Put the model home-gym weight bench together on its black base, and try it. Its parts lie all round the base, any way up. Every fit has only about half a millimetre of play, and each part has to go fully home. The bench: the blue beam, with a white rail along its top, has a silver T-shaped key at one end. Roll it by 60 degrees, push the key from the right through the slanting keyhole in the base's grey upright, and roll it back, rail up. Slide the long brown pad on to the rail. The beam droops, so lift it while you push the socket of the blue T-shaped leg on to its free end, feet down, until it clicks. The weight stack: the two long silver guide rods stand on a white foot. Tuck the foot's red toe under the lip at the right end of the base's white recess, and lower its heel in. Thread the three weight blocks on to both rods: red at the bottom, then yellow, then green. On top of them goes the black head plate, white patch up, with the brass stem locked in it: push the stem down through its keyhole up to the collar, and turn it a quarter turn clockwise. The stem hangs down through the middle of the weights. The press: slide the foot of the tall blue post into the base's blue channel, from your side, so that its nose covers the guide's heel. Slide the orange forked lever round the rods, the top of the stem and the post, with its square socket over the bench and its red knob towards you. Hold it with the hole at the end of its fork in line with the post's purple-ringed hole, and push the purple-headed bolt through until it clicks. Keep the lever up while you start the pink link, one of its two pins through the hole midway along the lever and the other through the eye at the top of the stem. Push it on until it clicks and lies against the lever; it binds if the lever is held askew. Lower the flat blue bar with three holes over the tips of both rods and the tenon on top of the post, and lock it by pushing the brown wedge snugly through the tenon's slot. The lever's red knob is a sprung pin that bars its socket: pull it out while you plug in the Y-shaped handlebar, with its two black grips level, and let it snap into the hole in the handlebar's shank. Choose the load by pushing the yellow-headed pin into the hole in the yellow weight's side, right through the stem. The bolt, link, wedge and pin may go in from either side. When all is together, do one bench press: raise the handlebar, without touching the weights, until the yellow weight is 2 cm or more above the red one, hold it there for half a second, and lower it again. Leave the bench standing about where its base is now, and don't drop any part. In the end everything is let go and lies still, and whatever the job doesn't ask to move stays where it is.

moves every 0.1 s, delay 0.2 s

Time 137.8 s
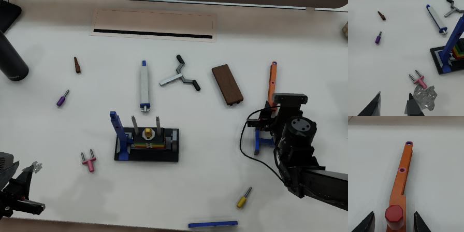C566 R568685351503539592600500497038 L431641292517557580598500479027

R501507508
R500506508
R500506508
R500506507
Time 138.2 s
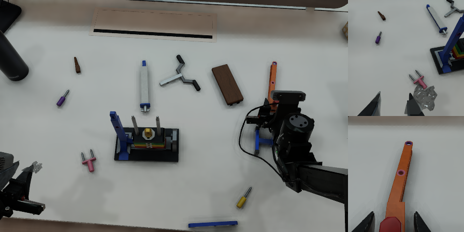C566 R568687354503538592600500497038 L431641292517557580598500479027

R500507505
R500506503
R500505501
R500505500
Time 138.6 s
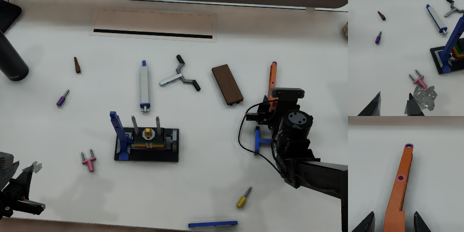C566 R568688356503538593600500497038 L431641292517557580598500479027

R500505500
R500505500
R500505500
R500504500
R500502500
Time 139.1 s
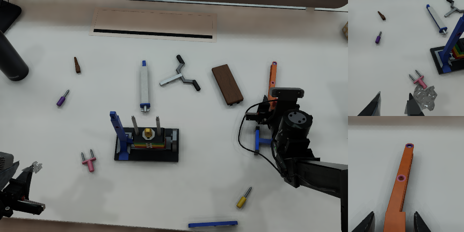C566 R568688356503538592600500497038 L431641292517557580598500479027

hold
hold
R500500500500500500463
R500500500500500500462
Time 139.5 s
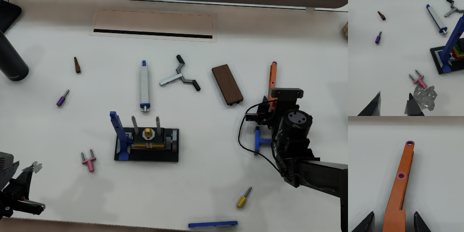C566 R568689356502539592600500498038 L431641292517557580598500479027

R500500500500500500477
R500500500500500500483
R500500500500500500483
R500500500500500500483
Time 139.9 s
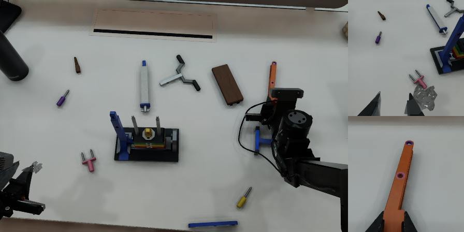C566 R568689356502539592600500498018 L431641292517557580598500479027

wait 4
R501486498 L498499513498501501505
R502472496499499500490 L497498525496502502505
R505452487498499499490 L494500541494503503500
R507439480498498499490 L493504550494504504500
R509438468496497499490 L490513557493504504500
R510443459494496499490 L489519558493504504500
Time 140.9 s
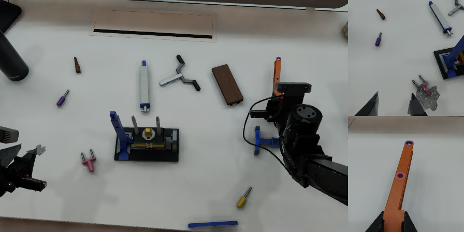C566 R570673352501541591600499499018 L430642305518565574597500476031

R509451448493496499490 L487528557493504503500
R508457443493496499490 L487532553494505502500
R506465437493496499490 L487539549495504502500
R506471433493496499490 L487542545495504502500
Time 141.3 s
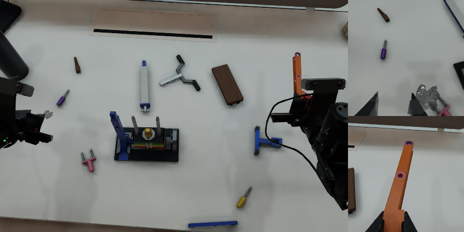C566 R573651335498546589600498503018 L425654327519573565596500472031

R504481429493495500490 L489543537496504502500
R502487427493495500490 L490542531497503501500
R500496429493496500490 L494533522498503500500
R498502433493496500490 L497525515
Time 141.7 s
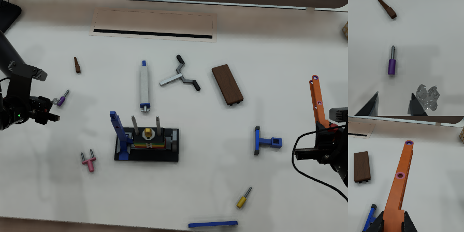C566 R575640308494551586600498509018 L421672342520578559595500468031

R498507447494497500490 L499511508
R497508461495497500490 L500501504
R498506480496498500490 L500497502
R499504492 L500497501
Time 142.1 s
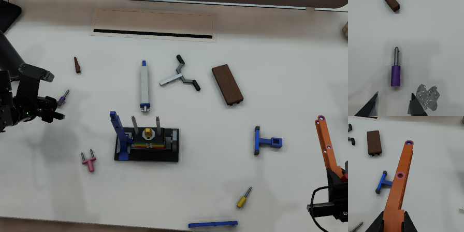C566 R574639287490556582599499512018 L421679346521579558594499467031

R500502499 L500497501
L500498500
hold
hold
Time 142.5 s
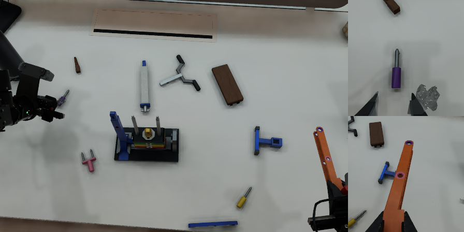C566 R574640285490558581599499513018 L421679346521578558594499467031

hold
L501508504
L502516508
L502516508
L502514507
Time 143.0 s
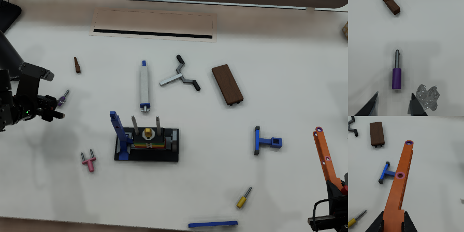C566 R574640285489558581599499513018 L421681347521578558594499466031

L502510508
L502510508
L501509506
L500506505
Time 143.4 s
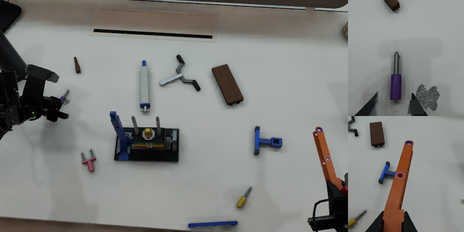C566 R574640285489558581599499513018 L421686349522579558594499466031

L500505505
L501506505
L501508506
L501508505
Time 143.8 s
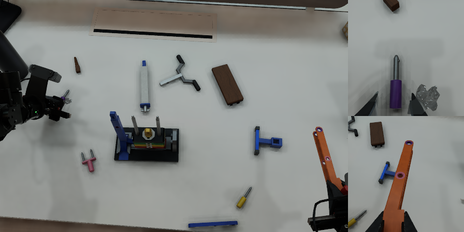C566 R574640285489558581599499513018 L422688351522578558594499465031

L500505503
L500502502
L499501502
L499501502
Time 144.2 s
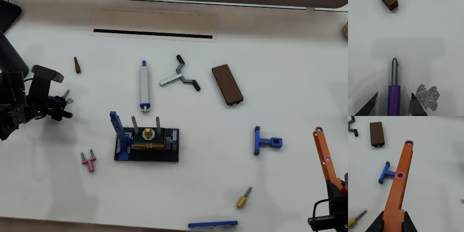C566 R574640285489558581599499513018 L422689351522578558594499465031

L499501501
L499502501
hold
hold
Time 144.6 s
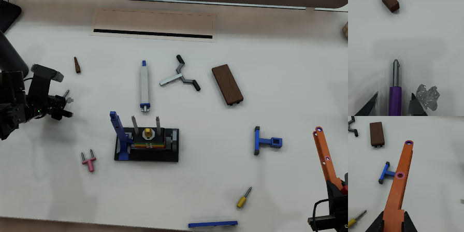C566 R574640285489558581599499513018 L422689352521578558594500466031

hold
hold
L500500500500500501469
L500500500500500501469
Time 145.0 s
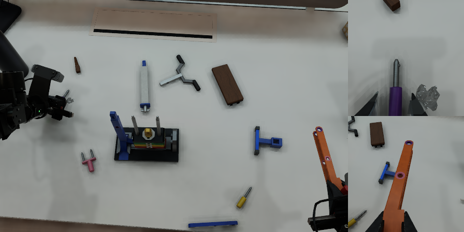C566 R574640286489558581599499513018 L422689352521579558594500466031

L501500500500500500483
L500500500500500500490
L500500500500500500490
L500500500500500500490
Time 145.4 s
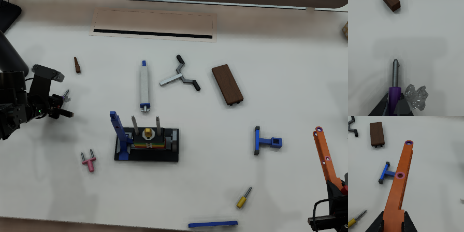C566 R574640286489558581599499513018 L422690352521579558594500466011

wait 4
R493497512504494498490 L503486498
R487494524507487495490 L506472496501499499490
R477492540513478490490 L519456486501497496490
R470490549517472487490 L530448477502495494490
R465488552523468484490 L542456462501493491490
R463489550526467483490 L545466453500491489490
